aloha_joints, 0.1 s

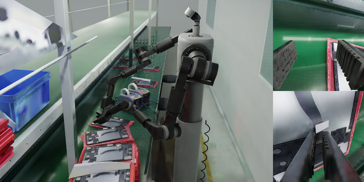R joints -29 90 9 -35 86 51 -136, 624 -43 37, 13 44 -89, 27 85 46, 9. L joints -101 -89 143 -89 26 50 -64, 644 118 95, 77 -29 -57, -15 -95 28, 50. Camera 125 1767 930, 13 -93 -34, -99 -14 0
[-1.766, -1.551, 2.497, -1.552, 0.451, 0.873, -1.124, 0.62, -0.506, 1.568, 0.160, -0.614, 1.503, 0.891, -2.369, 0.11]

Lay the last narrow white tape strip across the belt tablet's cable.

[-1.762, -1.555, 2.497, -1.549, 0.454, 0.874, -1.127, 0.60, -0.506, 1.534, 0.154, -0.657, 1.503, 0.894, -2.357, 0.11]
